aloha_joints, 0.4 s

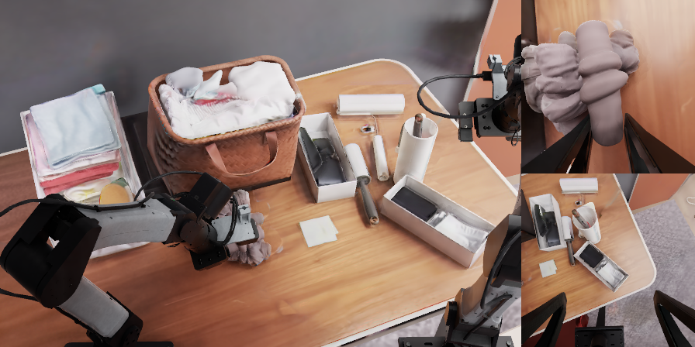R joints -13 76 98 -84 -6 -11, 269 -355 323, 47 0 -88, -1 -100 -1, 98. L joints -41 72 34 -24 -3 35, 216 133 62, 38 -26 -89, -91 -29 -30, 37. Camera -540 62 1116, 67 -1 -74, -2 -100 0
[-0.722, 1.263, 0.586, -0.418, -0.055, 0.609, 0.38, -0.218, 1.326, 1.711, -1.474, -0.100, -0.184, 1.00]

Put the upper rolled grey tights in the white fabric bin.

[-0.722, 1.263, 0.586, -0.418, -0.058, 0.607, 0.28, -0.218, 1.326, 1.711, -1.474, -0.100, -0.184, 1.00]
